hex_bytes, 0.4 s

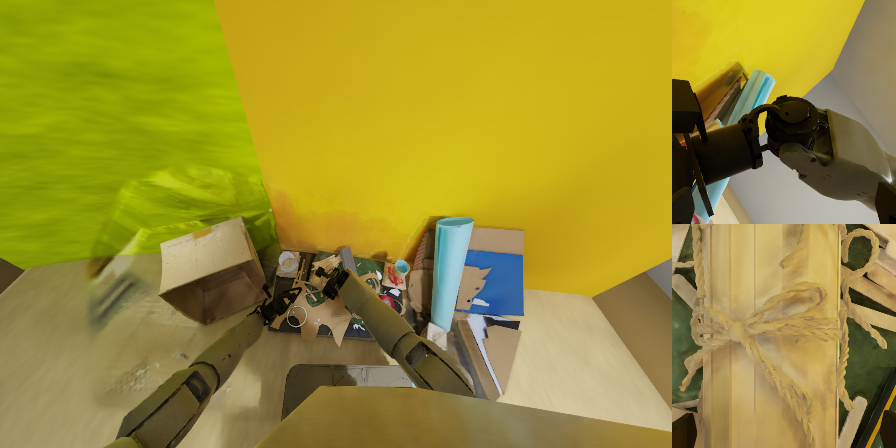R -14 972 352, -26 94 24, 48 -9 87, 89. L -154 830 267, 81 -38 44, -7 -82 -57, 89. Base. Camera 1033, 1 80 60, 100 -1 0

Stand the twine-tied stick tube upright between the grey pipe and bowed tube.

7B97F9903800800800001800800800800800800036800800800
